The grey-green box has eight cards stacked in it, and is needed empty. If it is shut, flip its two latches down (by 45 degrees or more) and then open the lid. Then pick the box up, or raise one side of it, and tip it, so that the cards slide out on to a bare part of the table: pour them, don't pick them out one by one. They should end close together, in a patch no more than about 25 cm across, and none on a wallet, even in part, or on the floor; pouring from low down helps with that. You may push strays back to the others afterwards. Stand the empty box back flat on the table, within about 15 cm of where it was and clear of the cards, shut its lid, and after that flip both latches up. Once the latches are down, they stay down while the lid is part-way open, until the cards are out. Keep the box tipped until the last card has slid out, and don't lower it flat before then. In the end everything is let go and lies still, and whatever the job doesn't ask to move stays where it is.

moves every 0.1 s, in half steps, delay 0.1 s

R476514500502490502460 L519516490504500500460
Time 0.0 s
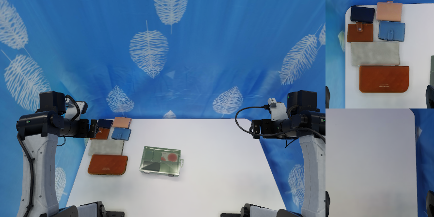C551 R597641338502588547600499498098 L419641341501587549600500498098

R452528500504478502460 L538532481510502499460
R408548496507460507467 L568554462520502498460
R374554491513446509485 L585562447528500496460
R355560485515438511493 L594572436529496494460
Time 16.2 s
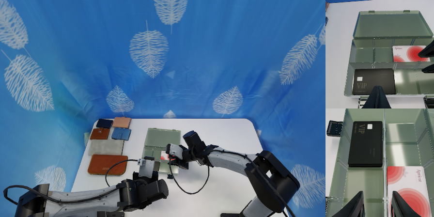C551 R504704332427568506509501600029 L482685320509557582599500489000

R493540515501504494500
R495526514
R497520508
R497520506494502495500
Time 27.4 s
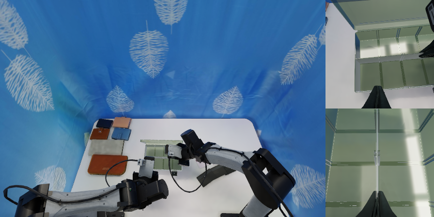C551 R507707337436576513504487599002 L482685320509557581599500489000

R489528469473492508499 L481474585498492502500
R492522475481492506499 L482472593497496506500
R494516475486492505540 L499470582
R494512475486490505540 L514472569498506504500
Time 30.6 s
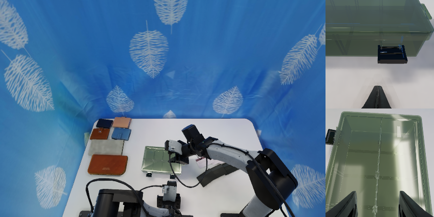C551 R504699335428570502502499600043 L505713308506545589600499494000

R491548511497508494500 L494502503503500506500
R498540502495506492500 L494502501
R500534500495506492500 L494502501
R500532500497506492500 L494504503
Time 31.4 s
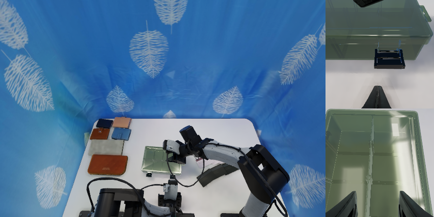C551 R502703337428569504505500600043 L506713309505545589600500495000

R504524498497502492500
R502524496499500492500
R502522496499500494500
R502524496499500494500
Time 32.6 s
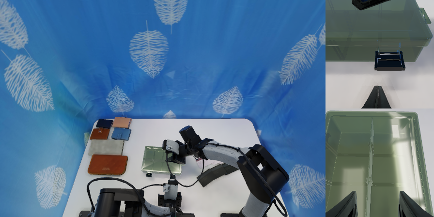C551 R502703337427569504505500600043 L506713309505544590600500494000

R504522496499502492500 L501492530502504504500
R504522496499500492500 L494482528503504510500
R506522497499500492500 L496468520501504506500
R506522499499500492500 L501454516
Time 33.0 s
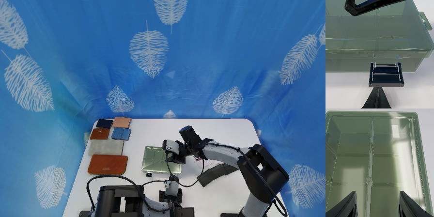C551 R501703337427569504505500600043 L507713314505543590600502493000

R506522497497502492500 L504450518
R504522496499502494500 L506456521
R504522498499502494500 L505470514
R506522497497500492500 L505476508
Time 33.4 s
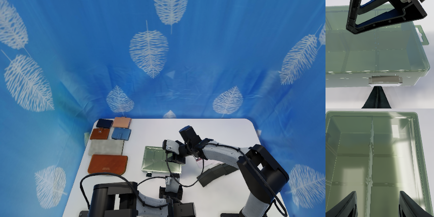C551 R501703337427569504505500600043 L507709316505543590600504492000

R506522497497500492500 L505478506499500492500
R506522497499500492500 L505478506499500490500
R506520499499500494500 L505478506499500490500
R506522499499500494500 L505478506499500490500
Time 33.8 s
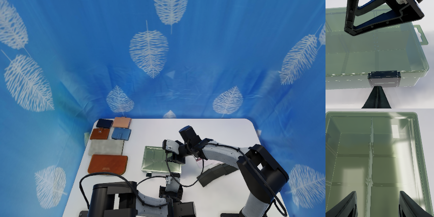C551 R501703338427569504505500600043 L507709316506543590600505491000

R506522497499500492500 L490490481501498492500
R506522495497500492500 L476504458
R506520497499500494500 L447520439
R506520499499500494500 L430528430501500492500
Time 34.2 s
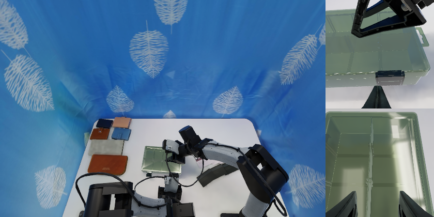C551 R501703338427568504505500600043 L505707314505544590600505492000

R506520497499500494500 L393530457501498490500
R506520497499500494500 L373526483501496484500
R506520497499500494500 L383522510501496488500
R506520497499500494500 L407520526501498492500
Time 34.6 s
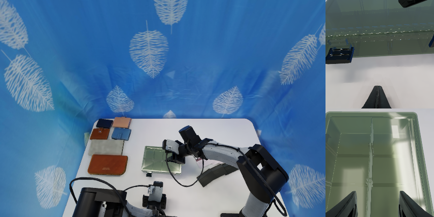C551 R501703338427568504505500600043 L487712308506543590600503492000

R506520497499500494500 L445514537
R506520497499500494500 L464510543501504512500
R506522497499500492500 L483500535500506520500
R506522497499500492500 L488494525498508526500
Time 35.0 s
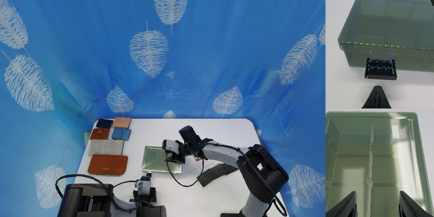C551 R501703338427568504505500600043 L479713315507541591600491496000

R506520497499500494500 L495482514496510520500
R506520499499500494500 L499472508497508514500
R506520497499500494500 L503472508497508510500
R506520497499500494500 L509476513497506508500
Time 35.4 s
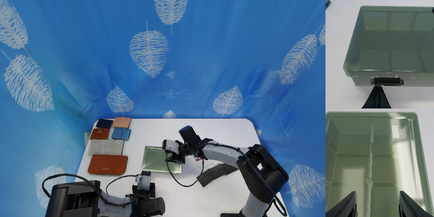C551 R501703338427568504505500600043 L477708318506542591600498494000

R506520497499500494500 L511488509497506506500
R506520497499500494500 L510494503497504506500
R506520497499500494500 L510496501
R506522495499500494500 L512496501
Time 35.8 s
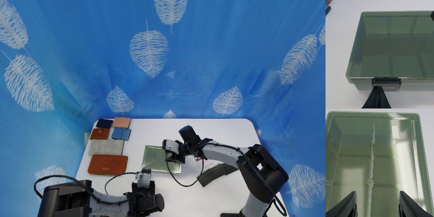C551 R501703338427568504505500600043 L477706319506543590600501493000

R508522495499500494500 L512496501
R508522495497500492500 L512496501
R510494495497502492500 L516490481
R512462497499504494500 L517484461
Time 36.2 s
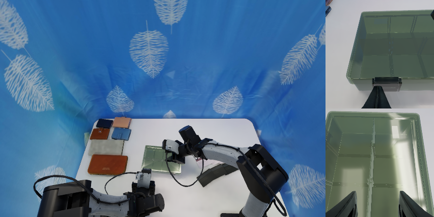C551 R501703338428569504505500600043 L477706319505543590600504492000

R538434497497518492500 L538458451499500490540
R562406499499532492500 L558434453498496482540
R589384510501550492500 L569426466498494474527
R607372515505562494500 L565438474498494474505
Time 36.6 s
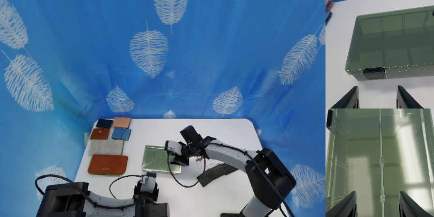C551 R509700333438578503513507599043 L482699313504546589599510490040

R623370519505570492500 L536472483499496484500
R627378517503574490500 L517496489499498490500
R629384517503576490500 L503508492
R624376525507576493500 L501510492
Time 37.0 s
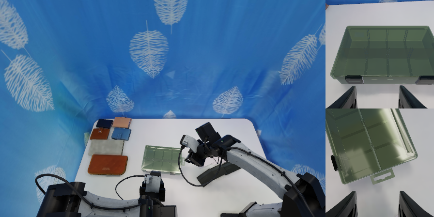C551 R530688331453587516546509588043 L488692311507546589600500493043

R622364529513576493500 L501510492
R622362527515574493500 L501510492
R602378525516562495500 L501508494
R582396523518552498500 L498506496
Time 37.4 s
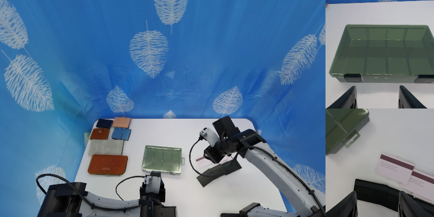C551 R550675331474594524576505565043 L489692310507546589600499493043

R547420518518532502500 L498504498
R523436514520520506500
R509444513519510510500
R505448510519508510500
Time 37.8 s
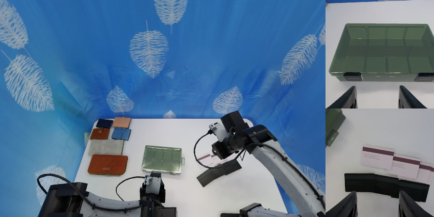C551 R558670332482595527585501553043 L489693310507546588600499493043

R503448510519506512500
R503448508519506512500
R501454506517504510500
R498468504511502507500
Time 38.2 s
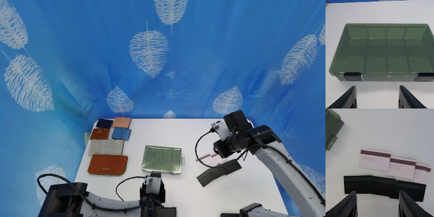C551 R559666332481593532586500551043 L489693310507546588600499493043

R498488504
hold
hold
hold
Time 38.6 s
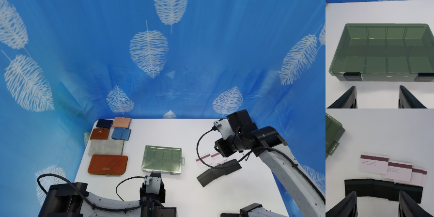C551 R559664333480591536587499550043 L489693310507546588600499493043

hold
R493510493498488498487
R487520487498476496487
R474540472497452492493
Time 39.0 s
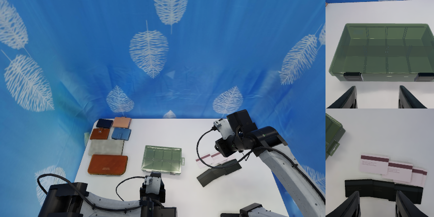C551 R558663333479591536586499551034 L489693310507546588600499493043

R468562457493434485500
R459580442490416481500
R453582440492406479500
R453584438492400479500
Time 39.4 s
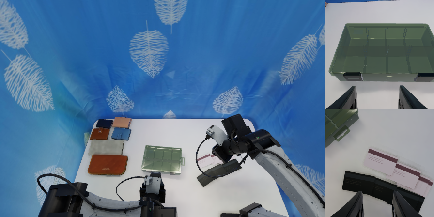C551 R554670329476593528568496573031 L489693310507546588600499493043

R455588436492398479500
R457592436490398477500
R458596434488398475500
R460594434488398475500
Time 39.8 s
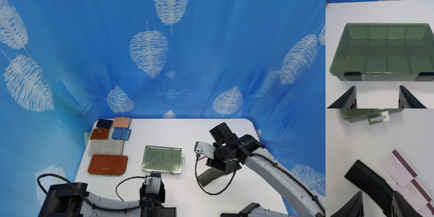C551 R546681321474596515526492596031 L489693310507546588600499493043

R464594435488400477500
R469590437490404477500
R473586437490408477500
R484598448492430481500
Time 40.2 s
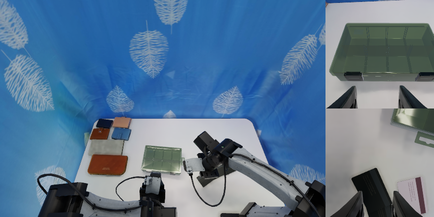C551 R538692314480598501477495597031 L489693310507546588600499493043

R495612461493450483500
R511610467491470485500
R519598470491482485500
R523580472491488487500
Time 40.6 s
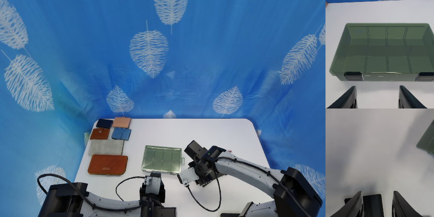C551 R534706311483598497456495590031 L488693310507546588600499493043

R523568472491490487500
R522552474491492487500
R520538474493492487500
R534528483493492489500
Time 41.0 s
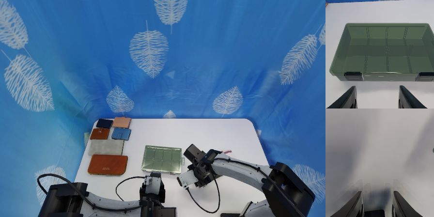C551 R534713311484599496455496589031 L488693310507546588600499493043

R547526490493492489500
R557524495493492489500
R562522499493492489500
R562520499495492492500
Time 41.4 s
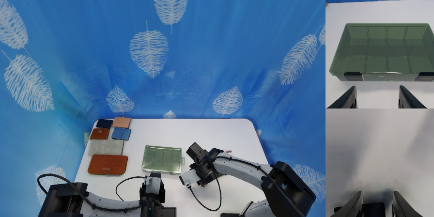C551 R538714313484599496455497589031 L488693310507546588600499493043

R562518499495490492500
R562514497495490492500
R561512495495490494500
R545514488495490494500
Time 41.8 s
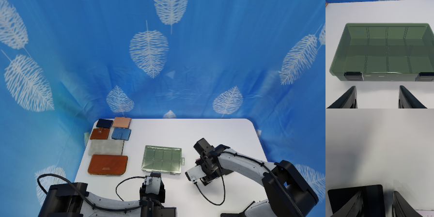C551 R545714318485599496455497589031 L488693310507546588600499493043

R530514479493488493500
R517492471493490493500
R511468469493492493500
R502438478496494496500
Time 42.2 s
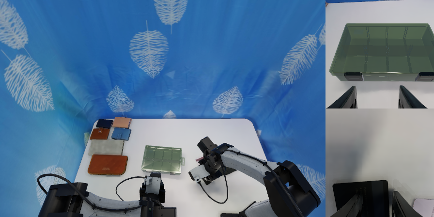C551 R549713316487599493453500588031 L488693310507546588600499493043

R490414495
R494390503506496501500
R502376504
R509362511504496500500
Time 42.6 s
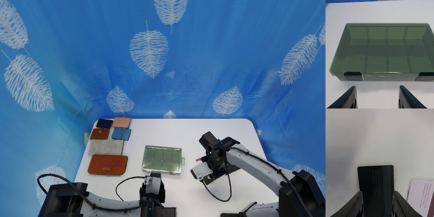C551 R550698315488599491453502588031 L488693310507546588600499493043

R515358515506496501500
R515380515506496501500
R515402511506494501500
R512446505502494498500
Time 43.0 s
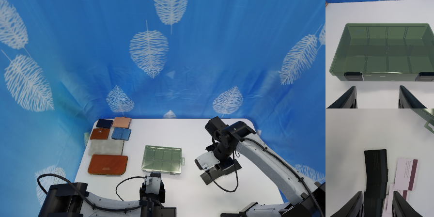C551 R551675317487599493454500589031 L488693310507546588600500493043

R506480503500494498500
R506502499496494496500
R506506497494494495500
R506506497496494496500
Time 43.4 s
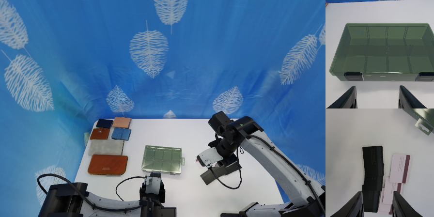C551 R552669318486599495453498588031 L488693310507546588600500493043

R504506496496494496500
R504506498496496496500
R502506498
hold
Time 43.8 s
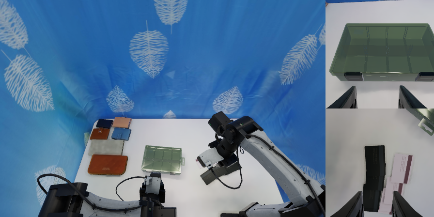C551 R552670317487599493451500587031 L488693310507546588600500493043

hold
hold
hold
hold
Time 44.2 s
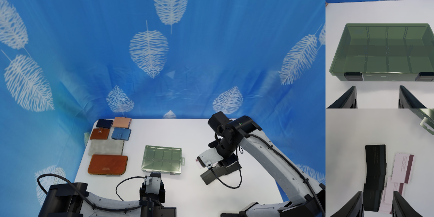C551 R552670317488599493451500587031 L488693310507546588600500493043

hold
hold
hold
hold
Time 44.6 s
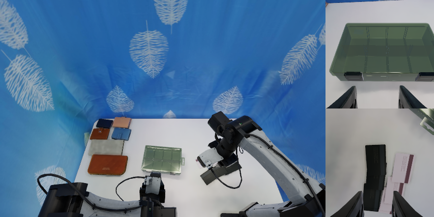C551 R552670317488599493451500587031 L488693310507546588600500493043

hold
hold
hold
hold
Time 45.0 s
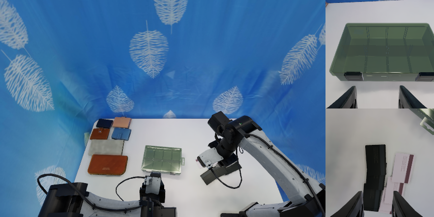C551 R552670317488599493451500587031 L488693310507546588600500493043

hold
hold
hold
hold
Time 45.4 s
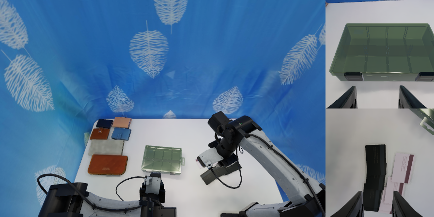C551 R552670317488599493451500587031 L488693310507546588600500493043

done
